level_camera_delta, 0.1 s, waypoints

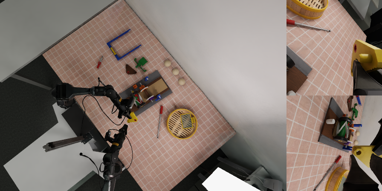R -115 1192 -32, 31 58 75, 29 -81 51, 29. L -81 1180 36, 51 57 -65, -31 -58 -75, 8. Camera 1400, 0 99 14, 100 0 0

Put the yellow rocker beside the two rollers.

R501495498501499500499 L500500500499500499492
